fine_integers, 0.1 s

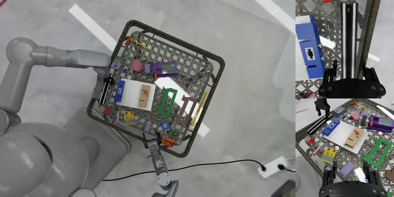R 388 -233 184, 39 76 -51, 90 -44 3, 56. L 416 142 53, -18 -10 -98, -48 88 0, 49. Camera 414 -191 1491, 7 7 -99, 71 -70 0
38786,-23303,18396,-19991,-12654,-11581,5618,41579,14180,5328,7247,-28523,726,4894

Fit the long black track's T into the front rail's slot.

38800,-23316,18407,-19996,-12657,-11582,5578,41336,14110,4329,7263,-28467,689,4932
